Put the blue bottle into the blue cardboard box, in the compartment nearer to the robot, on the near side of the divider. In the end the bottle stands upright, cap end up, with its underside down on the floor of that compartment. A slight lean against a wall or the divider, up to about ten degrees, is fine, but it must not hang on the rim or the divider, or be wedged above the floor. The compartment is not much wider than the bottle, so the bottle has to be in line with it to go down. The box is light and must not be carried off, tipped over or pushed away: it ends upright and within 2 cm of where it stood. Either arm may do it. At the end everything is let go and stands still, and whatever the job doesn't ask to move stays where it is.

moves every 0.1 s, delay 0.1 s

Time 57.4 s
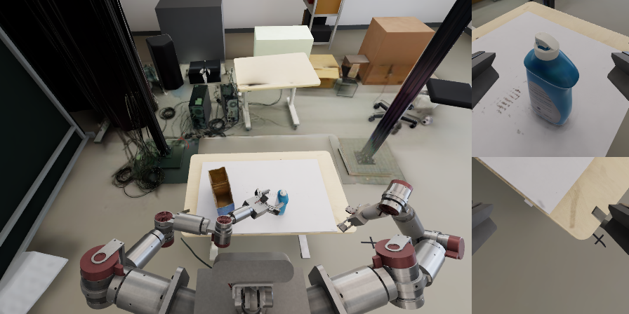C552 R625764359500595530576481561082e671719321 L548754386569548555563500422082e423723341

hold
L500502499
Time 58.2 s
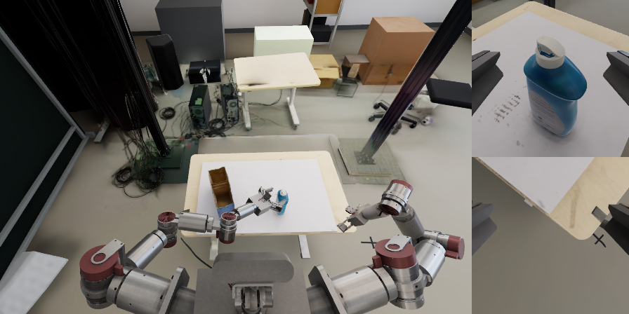C552 R625764359500595530576481561082e671719321 L553758392568548555563500422072e427721340

L516509511500500500492
L513507507e512490500
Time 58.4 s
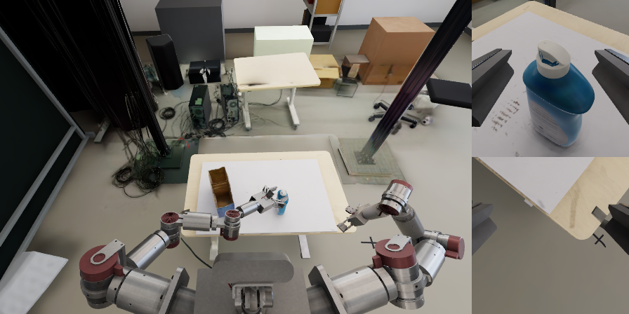C552 R625764359500595530576481561082e671719321 L556760395568548555563500422061e431720339

L510505505e509489502
L505501504501501500460
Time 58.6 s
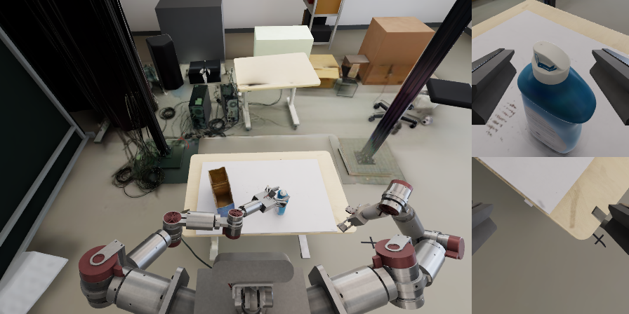C552 R625764359500595530576481561082e671719321 L559762397568548555563499423059e433719339

L501500501500500500460
L499501500500500500460
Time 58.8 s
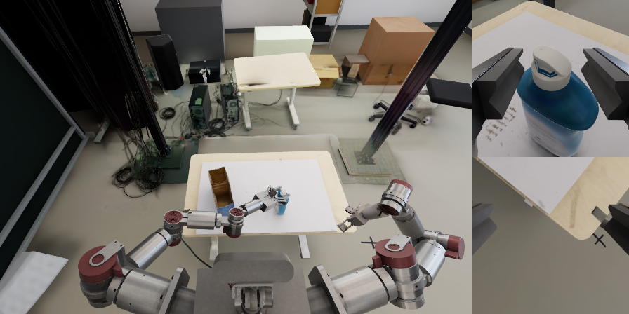C552 R625764359500595530576481561082e671719321 L560762397569548555563500422039e434718339

L500500499500500500471
L500501500500500500471
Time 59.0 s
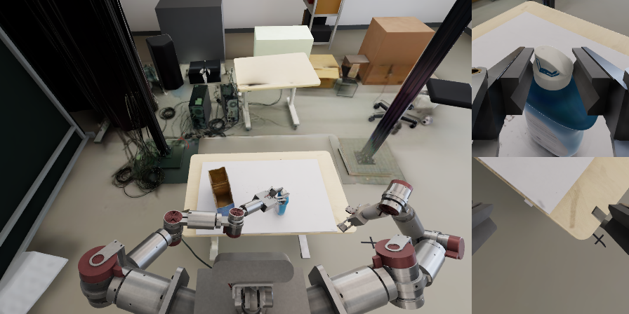C552 R625764359500595530576481561082e671719321 L560762397569548555563499422030e434717339

L500501500500500500471
hold
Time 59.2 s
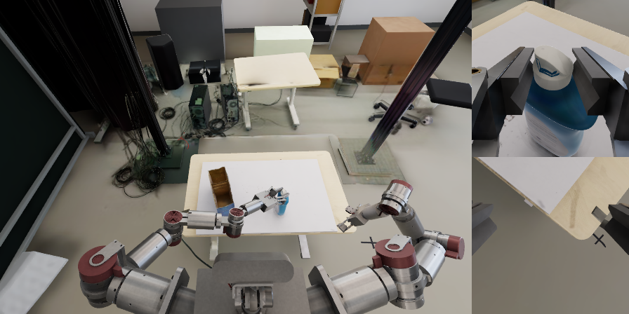C552 R625764359500595530576481561082e671719321 L560762397569548555563499422030e434717339

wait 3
L500490500
L500479500
L493466501
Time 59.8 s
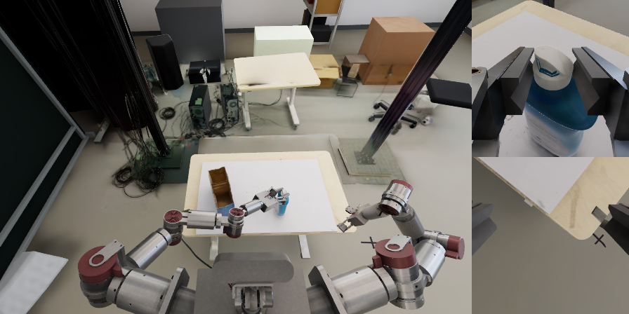C552 R625764359500595530576481561082e671719321 L560760396569548554563499422030e434716340

L486458502
L477452504501499500490
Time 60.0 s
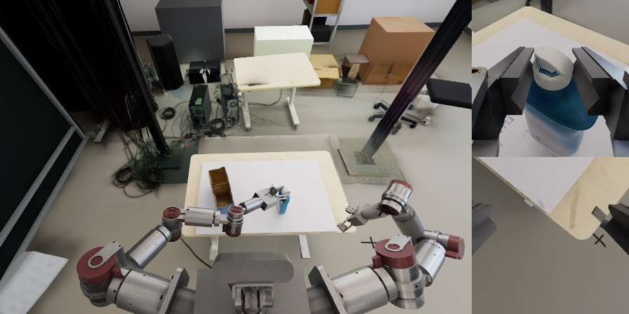C552 R625764359500595530576481561082e671719321 L559752395569548554562499422030e432713343

L470448504501498500490e476469522
L463450505e470470521
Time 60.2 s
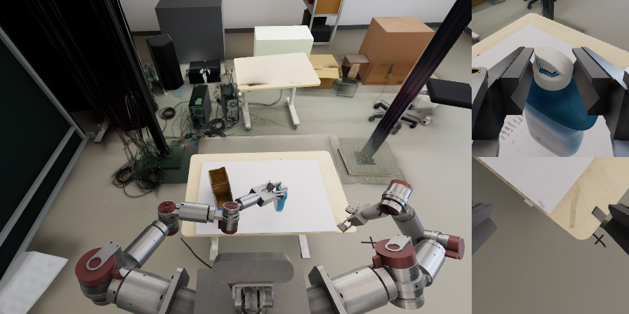C552 R625764359500595530576481561082e671719321 L554742395569548554563499422030e428708347

L458451506501498500490
L453458506
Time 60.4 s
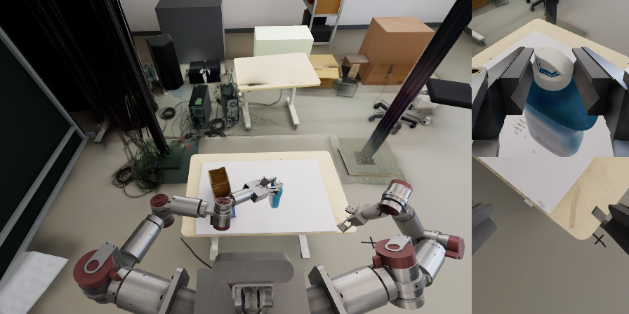C552 R625764359500595530576481561082e671719321 L546732395568548555563499423030e422702351

L450463506500497500490
L445470507500497500490
